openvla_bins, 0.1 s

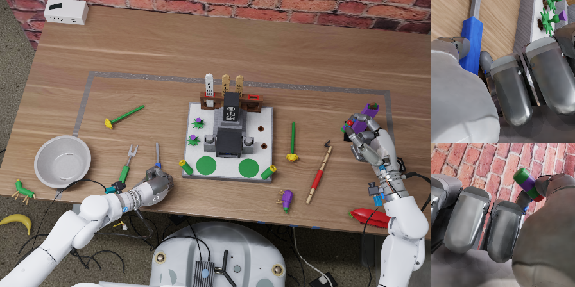R 336 -48 1142, -86 -51 -6, -36 67 -64, 11, tips -20 -153 235, -19 -171 236, -2 -142 143, 18 -144 136, 36 -150 126. L -178 97 1409, -4 -61 79, 100 -4 1, 14, tips -42 152 228, -42 173 229, -14 143 136, 7 145 130, 26 152 122. Camera 1352, 0 -38 -92

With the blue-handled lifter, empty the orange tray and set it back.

128 128 128 128 128 128 12 128 128 128 128 128 128 128 128 128 128 128 128 128 128 128 128 128 128 128 128 128 5 128 128 128 128 128 128 128 128 128 128 128 128 128 128 128
